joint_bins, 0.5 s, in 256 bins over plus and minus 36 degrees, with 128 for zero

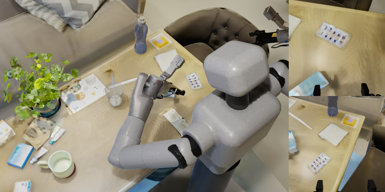R joints -51 30 76 -127 32 45 67, 260 -433 317, 76 31 -57, 39 -92 1, 70. L joints -43 25 61 -102 -29 58 -32, 360 -97 135, 8 -67 -74, -98 -18 5, 67. Camera -311 648 1521, 44 -36 -83, -64 -77 0

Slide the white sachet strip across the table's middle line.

128 128 128 128 128 128 128 255 73 106 216 137 44 136 198 246
